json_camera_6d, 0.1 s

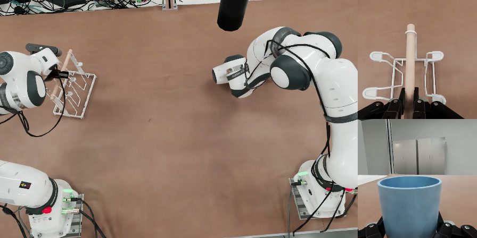R 492 -288 1318, 94 -28 18, 33 87 -37, 72. L -487 -183 1148, 8 -7 99, 99 14 -7, 16. Camera 1153, -1 -39 -92
{"right": {"position": [0.492, -0.288, 1.318], "rotation": [0.056, -0.404, -0.913, 0.328, 0.871, -0.365], "gripper": 0.072}, "left": {"position": [-0.487, -0.183, 1.148], "rotation": [0.138, -0.987, -0.078, 0.987, 0.143, -0.066], "gripper": 0.016}}

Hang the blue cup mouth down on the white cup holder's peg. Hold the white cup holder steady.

{"right": {"position": [0.484, -0.298, 1.271], "rotation": [0.266, -0.440, -0.857, 0.316, 0.880, -0.354], "gripper": 0.032}, "left": {"position": [-0.452, -0.193, 1.120], "rotation": [0.131, -0.988, -0.087, 0.988, 0.137, -0.071], "gripper": 0.000}}
